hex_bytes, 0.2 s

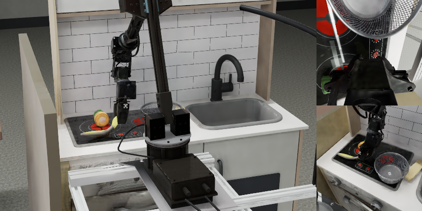R -96 544 1336, -1 93 -37, 28 -36 -89, 29. Camera 577, 0 36 93, 100 0 0

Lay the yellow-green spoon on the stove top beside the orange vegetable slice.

8047F6805800800800FFF
